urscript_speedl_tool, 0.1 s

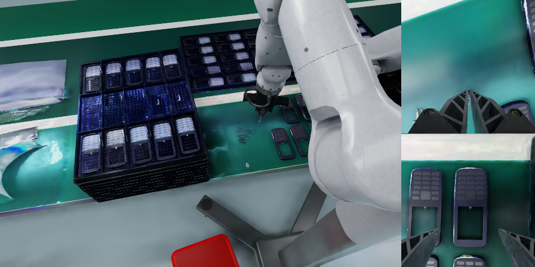R 388 704 594, -4 97 25, 99 0 17, 65. L 203 728 556, 1 100 5, 99 0 -17, 3. Camera 762, -1 83 56, 100 1 0

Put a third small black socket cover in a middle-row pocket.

speedl(in_tool([0.000, 0.000, 0.000, 0.00, 0.00, 0.00]), a=5) # right
rq_move(50) # right
speedl(in_tool([0.001, -0.031, -0.074, 0.00, 0.00, 0.00]), a=5) # left
rq_move(255) # left
